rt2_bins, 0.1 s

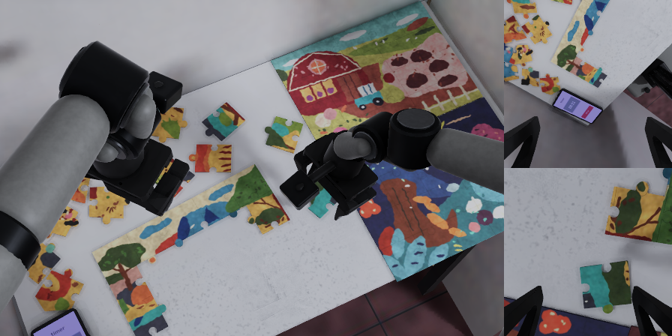R 405 -122 65, -13 26 -96, 92 38 -2, 75. L 395 147 315, -2 -3 -100, -69 -73 3, 89. Camera 46 102 1095, 39 -12 -91, -28 -96 0

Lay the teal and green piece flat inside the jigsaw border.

0 132 130 126 130 129 132 42 128 128 128 128 128 128 2
